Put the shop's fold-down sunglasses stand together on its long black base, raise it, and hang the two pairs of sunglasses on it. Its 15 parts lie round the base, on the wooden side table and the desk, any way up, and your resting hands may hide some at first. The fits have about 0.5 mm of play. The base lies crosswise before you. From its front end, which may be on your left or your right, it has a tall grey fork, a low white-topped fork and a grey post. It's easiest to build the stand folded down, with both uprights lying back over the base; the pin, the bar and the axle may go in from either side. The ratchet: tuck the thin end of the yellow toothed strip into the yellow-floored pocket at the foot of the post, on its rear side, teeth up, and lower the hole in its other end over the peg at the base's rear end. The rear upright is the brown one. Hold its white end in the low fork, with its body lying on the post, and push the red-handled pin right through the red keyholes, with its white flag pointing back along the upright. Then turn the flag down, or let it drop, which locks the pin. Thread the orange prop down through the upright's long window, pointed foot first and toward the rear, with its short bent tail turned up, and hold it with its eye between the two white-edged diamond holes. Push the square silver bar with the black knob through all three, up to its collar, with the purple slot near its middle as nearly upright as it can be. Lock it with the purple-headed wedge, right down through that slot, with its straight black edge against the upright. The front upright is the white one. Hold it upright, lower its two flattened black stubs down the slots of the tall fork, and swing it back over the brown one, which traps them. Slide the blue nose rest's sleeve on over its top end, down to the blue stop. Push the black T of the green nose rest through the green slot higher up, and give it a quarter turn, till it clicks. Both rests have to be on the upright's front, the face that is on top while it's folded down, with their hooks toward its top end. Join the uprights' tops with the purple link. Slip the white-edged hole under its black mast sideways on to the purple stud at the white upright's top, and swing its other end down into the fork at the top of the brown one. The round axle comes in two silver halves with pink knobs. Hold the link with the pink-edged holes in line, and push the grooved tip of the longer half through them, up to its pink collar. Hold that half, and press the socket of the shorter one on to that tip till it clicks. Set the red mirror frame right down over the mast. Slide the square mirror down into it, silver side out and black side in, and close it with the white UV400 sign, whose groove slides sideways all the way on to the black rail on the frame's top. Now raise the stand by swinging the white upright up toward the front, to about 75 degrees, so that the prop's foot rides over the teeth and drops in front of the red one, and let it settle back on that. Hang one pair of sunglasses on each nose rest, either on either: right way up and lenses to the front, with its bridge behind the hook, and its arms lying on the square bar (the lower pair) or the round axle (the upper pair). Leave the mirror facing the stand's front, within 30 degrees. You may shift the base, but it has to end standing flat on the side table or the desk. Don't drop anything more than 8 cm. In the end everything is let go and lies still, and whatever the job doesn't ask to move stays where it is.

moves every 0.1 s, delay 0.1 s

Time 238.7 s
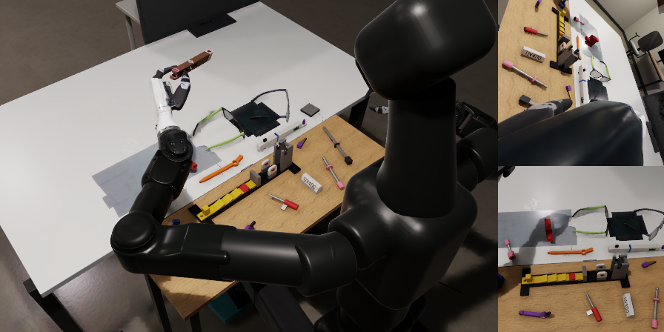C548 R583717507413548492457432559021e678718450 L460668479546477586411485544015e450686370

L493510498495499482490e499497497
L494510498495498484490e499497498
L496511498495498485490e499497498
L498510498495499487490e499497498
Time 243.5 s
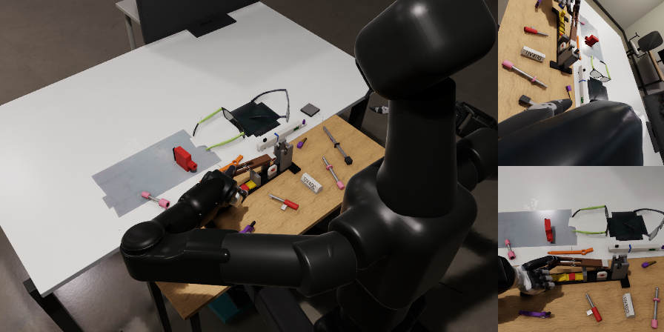C548 R583717507413548492457432559022e678718450 L490738463533516593472596493015e453696372

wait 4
L499504499498498501490
L500507499496497502490
L500507499497498501490
L501505500
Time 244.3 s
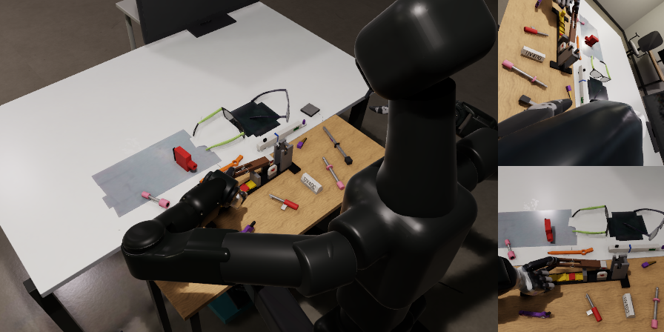C548 R583717507413548492457432559022e678718450 L490741463530520593471595489015e453697373

L499504499
L499504499
L499504498
L499503496e499495500
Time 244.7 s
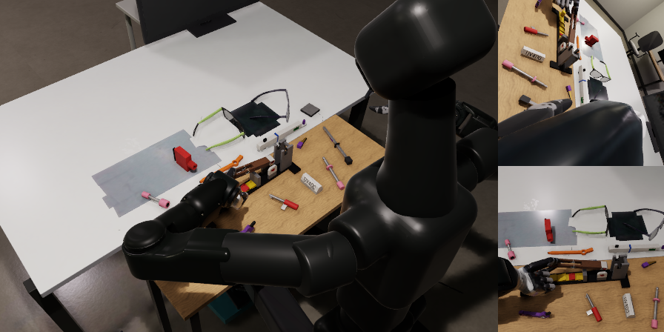C548 R583717507413548492457432559022e678718450 L490741463531519593471595490015e453697373

L500503496e499494500
L499502495
L499502495
L499501495
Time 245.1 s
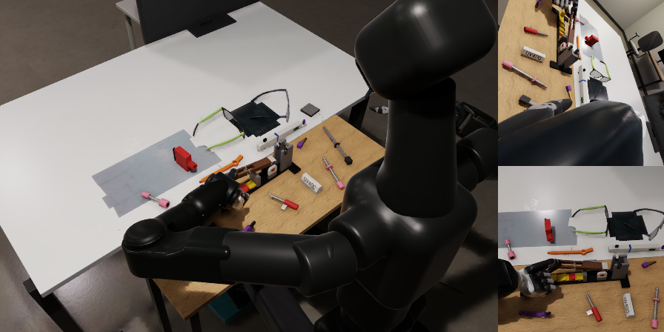C548 R583717507413548492457432559022e678718450 L491742462531518593471595491015e453696374

L497501497498498499490
L497501499496498497490
L496501500495498497490
L497501500495498497490
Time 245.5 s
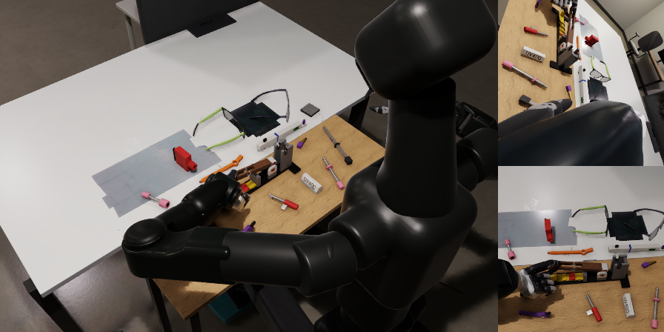C548 R583717507413548492457432559022e678718450 L490743462530521593474596487015e453696374

L496502500495498497490
L496503500495498497490
L497502500497499498490
hold
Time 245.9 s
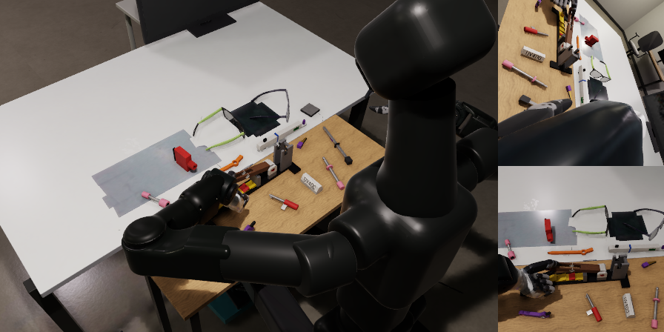C548 R583717507413548492457432559022e678718450 L490744461530525592478596481015e453695375

hold
hold
hold
hold
